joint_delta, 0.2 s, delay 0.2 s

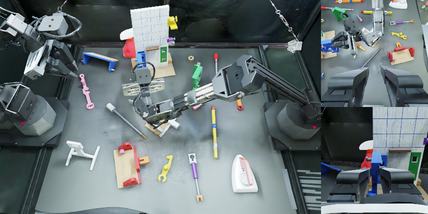R joints 2 53 -18 -95 82 126, 191 99 110, 98 21 -1, 21 -98 0, 10. L joints -6 -48 30 4 72 -7, -5 247 318, 0 -59 -81, -100 0 0, 18. Camera -428 0 810, 54 2 -84, 2 -100 -1

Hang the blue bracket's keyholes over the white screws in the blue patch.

R494507487495502498490 L500500500500500500501
